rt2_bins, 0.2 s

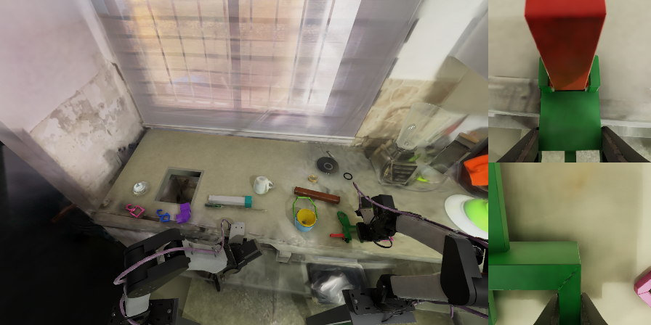R 222 -426 22, 17 -1 -98, -4 -100 0, 9. L 235 87 10, 70 -3 -72, -11 -99 -6, 34. Camera -79 64 875, 64 -3 -77, -4 -100 0

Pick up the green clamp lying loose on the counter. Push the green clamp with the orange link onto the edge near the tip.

0 128 128 128 128 128 128 255 127 123 128 128 128 129 190
